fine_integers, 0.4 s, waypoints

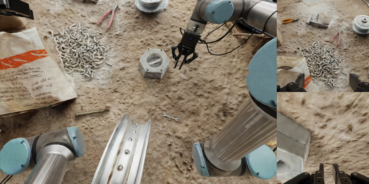R 421 -197 94, -61 24 -75, -37 -93 1, 21. L 382 343 450, 51 0 -86, 1 -100 1, 88. Camera 72 3 770, 29 0 -96, 2 -100 0
42088,-19737,9418,-27781,5374,10456,2089,38228,34267,45032,30250,152,8289,8752

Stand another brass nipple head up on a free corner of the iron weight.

44211,-26415,3296,-29464,-1265,12242,2040,38230,34266,45036,30249,152,8290,8760
